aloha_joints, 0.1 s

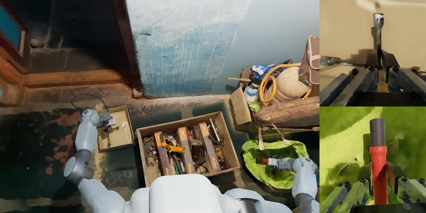R joints -83 30 27 50 -23 35 -38, 214 -660 66, 24 14 -96, 97 -14 22, 25. L joints 25 -54 15 -41 18 6 64, 500 375 60, 2 -19 -98, -96 -27 3, 7. Camera 80 41 1537, 36 -1 -93, -6 -100 -1
[0.441, -0.948, 0.265, -0.710, 0.317, 0.107, 1.118, 0.07, -1.441, 0.530, 0.465, 0.875, -0.403, 0.602, -0.667, 0.25]

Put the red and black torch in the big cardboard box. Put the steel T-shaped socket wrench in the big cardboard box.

[0.466, -0.831, 0.213, -0.930, 0.241, 0.179, 1.267, 0.00, -1.802, 0.445, 0.701, 1.080, -0.188, 0.508, -0.670, 0.00]
